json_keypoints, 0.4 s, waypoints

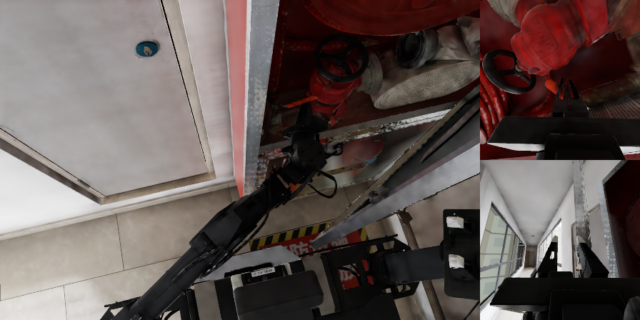R 39 -195 447, 23 57 79, 92 -39 0, 31. L 414 -201 62, 94 -35 -5, 15 51 -85, 0. Camera 51 46 862, 31 -7 -95, -23 -97 0
{"right": {"points": [11.2, -263.1, 351.9, 15.5, -185.2, 446.7, 62.9, -205.0, 446.8]}, "left": {"points": [301.7, -159.1, 67.6, 415.5, -196.0, 53.6, 412.5, -206.1, 70.5]}}

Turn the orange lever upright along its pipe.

{"right": {"points": [11.2, -263.1, 351.9, 15.1, -185.1, 446.6, 63.4, -205.2, 446.8]}, "left": {"points": [299.7, -139.3, 113.9, 414.6, -174.0, 104.2, 413.2, -178.3, 123.7]}}
